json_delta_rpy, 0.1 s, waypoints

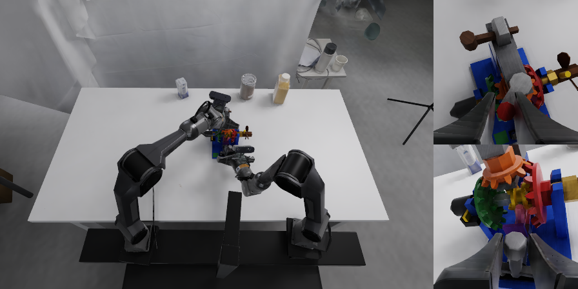R 333 -40 71, 90 28 -34, 17 -93 -33, 23. L 390 -2 180, 53 -21 -82, -37 -93 1, 15. Camera -173 38 927, 52 -2 -85, -1 -100 2

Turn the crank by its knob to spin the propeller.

{"right": {"position": {"x": 0.2, "y": 0.4, "z": 0.2}, "rotation": {"roll": 0.1, "pitch": 0.3, "yaw": -0.6}}, "left": {"position": {"x": -2.7, "y": -0.4, "z": 0.0}, "grip": 0.12}}
